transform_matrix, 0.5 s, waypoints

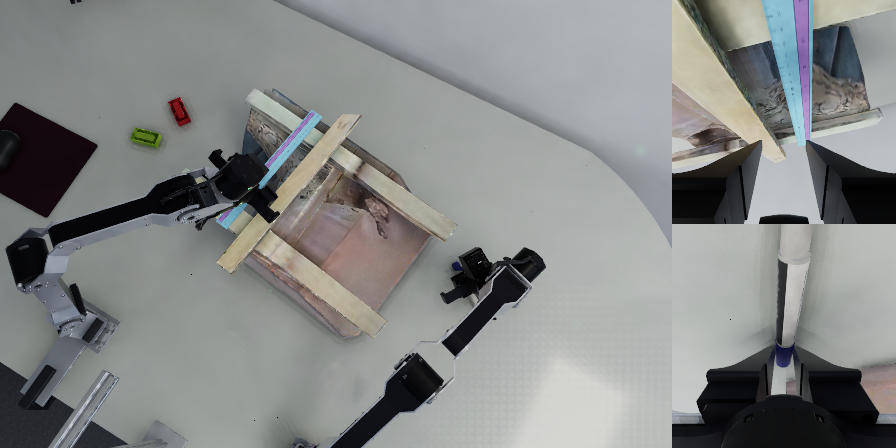R 508 -360 15, 24 41 -88, -86 51 0, 18. L 423 64 233, 67 -8 -74, 28 95 15, 43. Camera 119 -276 1290, 26 16 -95, 50 -86 -1
right matrix: -0.448 -0.860 0.243 0.508 -0.755 0.510 0.413 -0.360 -0.479 0.002 -0.878 0.015; gripper: 0.018
left matrix: -0.688 0.275 0.671 0.423 0.304 0.950 -0.078 0.064 -0.659 0.150 -0.737 0.233; gripper: 0.043

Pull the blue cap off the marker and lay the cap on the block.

right matrix: -0.484 -0.846 0.224 0.493 -0.732 0.532 0.425 -0.342 -0.479 0.041 -0.877 0.081; gripper: 0.000
left matrix: -0.505 0.372 0.779 0.399 0.450 0.883 -0.130 0.046 -0.736 0.285 -0.614 0.242; gripper: 0.044
